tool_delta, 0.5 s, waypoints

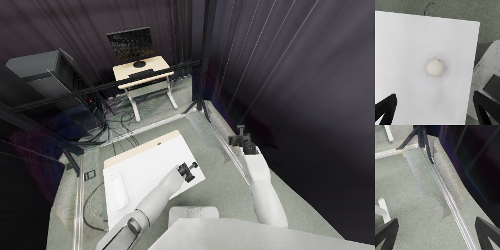R 343 742 421, 7 65 76, 99 -13 1, 90. L 3 1007 240, 25 95 18, 55 2 -84, 89. Base. Camera 1139, 0 82 58, 100 0 0

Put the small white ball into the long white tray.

R500500500500500500499 L469512515496492505499 B500500500
